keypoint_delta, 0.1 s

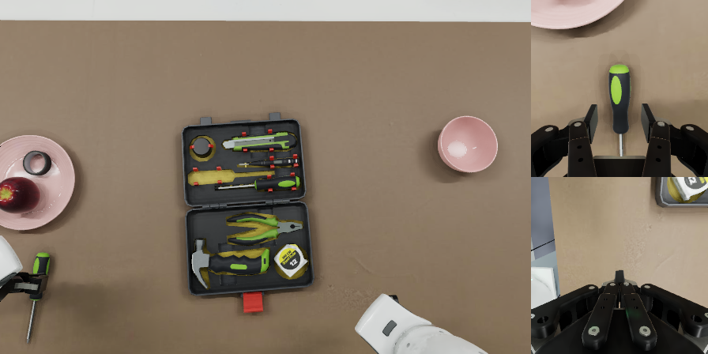R 217 740 -145, 0 100 0, -7 0 100, 0. L -440 813 -65, 0 100 0, 99 0 -14, 50. Camera 869, 2 99 16, 100 -2 0

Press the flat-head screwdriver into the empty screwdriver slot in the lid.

R500500500499500504500500495 L500524503495501499505501500
